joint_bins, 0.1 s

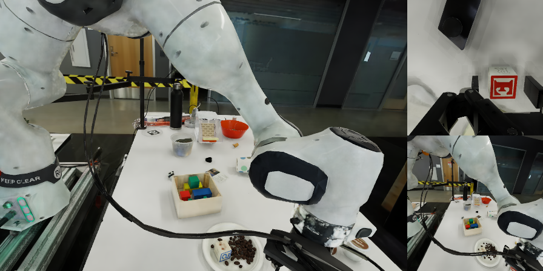R joints -20 41 -5 -97 5 138 -72, 613 -285 22, -1 0 -100, -70 71 1, 60. Camera 351 -505 463, 18 90 -40, 98 -16 9

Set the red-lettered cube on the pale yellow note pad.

128 128 128 128 128 128 128 172
